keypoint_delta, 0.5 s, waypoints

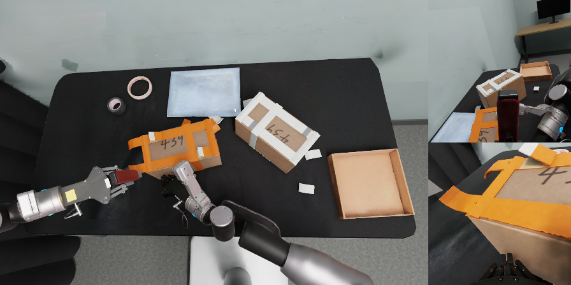R -232 790 123, -75 37 55, 66 39 64, 0. L -264 595 95, 90 25 36, 31 22 -92, 28. Camera 863, -8 96 29, 100 8 0

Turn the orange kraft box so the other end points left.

R535456490491508479489508481 L500525495491494526509506474
